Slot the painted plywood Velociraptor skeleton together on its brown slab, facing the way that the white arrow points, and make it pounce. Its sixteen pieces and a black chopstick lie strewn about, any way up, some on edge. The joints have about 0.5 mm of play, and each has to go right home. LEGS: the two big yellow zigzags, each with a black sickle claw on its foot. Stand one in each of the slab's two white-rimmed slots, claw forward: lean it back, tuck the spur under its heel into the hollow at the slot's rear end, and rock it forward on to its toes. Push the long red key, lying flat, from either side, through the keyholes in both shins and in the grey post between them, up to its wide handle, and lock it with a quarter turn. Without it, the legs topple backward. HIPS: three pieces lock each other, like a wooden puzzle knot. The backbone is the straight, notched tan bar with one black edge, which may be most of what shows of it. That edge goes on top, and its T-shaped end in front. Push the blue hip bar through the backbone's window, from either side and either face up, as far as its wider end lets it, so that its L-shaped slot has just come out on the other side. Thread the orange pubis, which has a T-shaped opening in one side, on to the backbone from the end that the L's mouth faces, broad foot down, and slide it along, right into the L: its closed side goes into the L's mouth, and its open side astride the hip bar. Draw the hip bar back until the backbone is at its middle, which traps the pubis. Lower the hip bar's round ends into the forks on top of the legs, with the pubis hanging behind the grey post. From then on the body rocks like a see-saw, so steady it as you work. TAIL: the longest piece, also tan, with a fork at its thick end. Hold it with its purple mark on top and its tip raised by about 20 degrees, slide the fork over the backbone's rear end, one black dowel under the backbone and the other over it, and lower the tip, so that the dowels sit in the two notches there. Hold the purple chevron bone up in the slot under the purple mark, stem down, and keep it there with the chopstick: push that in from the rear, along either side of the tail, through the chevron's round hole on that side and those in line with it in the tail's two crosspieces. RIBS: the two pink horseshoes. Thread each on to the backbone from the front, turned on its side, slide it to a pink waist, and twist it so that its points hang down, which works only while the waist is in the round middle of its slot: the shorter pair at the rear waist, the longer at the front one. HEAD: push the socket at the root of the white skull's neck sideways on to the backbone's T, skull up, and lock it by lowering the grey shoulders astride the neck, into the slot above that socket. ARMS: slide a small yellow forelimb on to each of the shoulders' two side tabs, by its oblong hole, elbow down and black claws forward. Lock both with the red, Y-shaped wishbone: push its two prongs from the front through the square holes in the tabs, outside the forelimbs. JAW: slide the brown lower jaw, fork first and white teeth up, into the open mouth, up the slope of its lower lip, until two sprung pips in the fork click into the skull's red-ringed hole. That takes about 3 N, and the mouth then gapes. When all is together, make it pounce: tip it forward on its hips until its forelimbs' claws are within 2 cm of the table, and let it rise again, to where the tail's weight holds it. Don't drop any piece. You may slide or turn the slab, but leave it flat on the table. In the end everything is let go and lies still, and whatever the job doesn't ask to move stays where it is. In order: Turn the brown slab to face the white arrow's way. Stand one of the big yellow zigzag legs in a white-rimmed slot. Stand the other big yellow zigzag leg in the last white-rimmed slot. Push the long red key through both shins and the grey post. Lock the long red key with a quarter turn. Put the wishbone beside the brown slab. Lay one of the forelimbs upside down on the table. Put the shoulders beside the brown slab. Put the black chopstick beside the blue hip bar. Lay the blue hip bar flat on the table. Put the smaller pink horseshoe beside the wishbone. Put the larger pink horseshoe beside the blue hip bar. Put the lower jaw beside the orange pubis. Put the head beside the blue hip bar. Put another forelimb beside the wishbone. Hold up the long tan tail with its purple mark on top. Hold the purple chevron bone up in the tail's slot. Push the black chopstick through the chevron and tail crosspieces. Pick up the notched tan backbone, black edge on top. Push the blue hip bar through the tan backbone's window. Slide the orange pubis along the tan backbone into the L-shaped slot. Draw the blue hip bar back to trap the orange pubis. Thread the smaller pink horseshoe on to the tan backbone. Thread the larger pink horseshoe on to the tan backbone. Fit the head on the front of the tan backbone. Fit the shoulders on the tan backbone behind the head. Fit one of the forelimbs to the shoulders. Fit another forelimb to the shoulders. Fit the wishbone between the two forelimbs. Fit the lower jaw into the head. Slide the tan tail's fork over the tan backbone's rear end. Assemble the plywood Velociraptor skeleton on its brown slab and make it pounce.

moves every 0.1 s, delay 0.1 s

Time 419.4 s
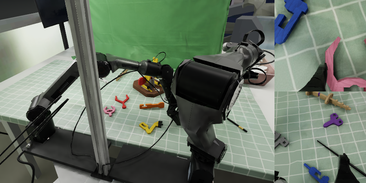C533 R588582399527568568592502461034 L550630396541587472445499416065

R505491502502500496500
R504491502502501497500
R504493502502500497500
R503495501
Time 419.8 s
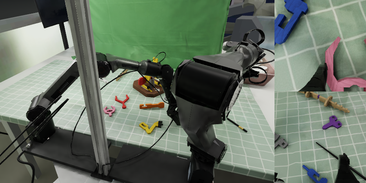C533 R589581400529567569592501461034 L550630396541587472445499416065

R502498500
hold
hold
hold
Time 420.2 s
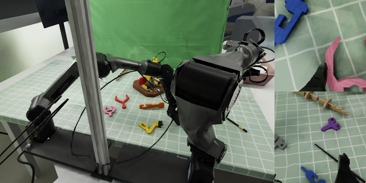C533 R589580400529566569592499462034 L550630396541587472445499416065

L500503500
L500505499
L501507499
L501510499
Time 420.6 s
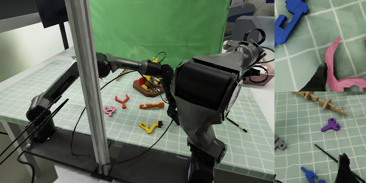C533 R589580400530566569592499461034 L550630396541587472445499416065

L500511499
L499512499
L499512499
L498512499
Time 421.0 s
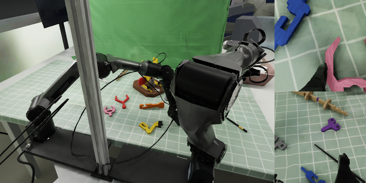C533 R589580400530566569592499461034 L551631396542586473446500416065

L497512499
L497511499
L497510499
L497509499
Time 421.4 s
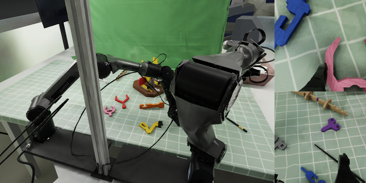C533 R589580400530566569592499461034 L551632396542586473446500416065

L497509499
L498507499
L499505499
L499503500
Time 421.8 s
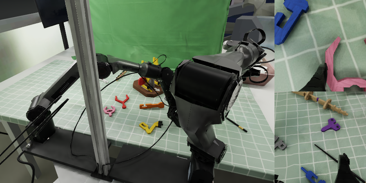C533 R589580400530566569592499461034 L551633396542587472446499416065

L499503500
L499503500
L499503500
L499503500
L499503500
L499502500
L499502500
L499502500
L500500500
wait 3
L500500500500500500514
L500500500500500500512
L500500500500500500510
hold
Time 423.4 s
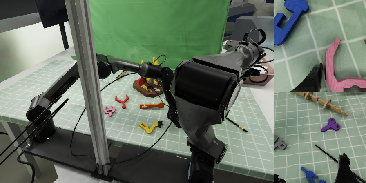C533 R589580400530566569592499461034 L551633396542586472446499416075

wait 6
L495488503
L490475506
L485465513500497500460
L483454520501495499460
L483453531501489498467
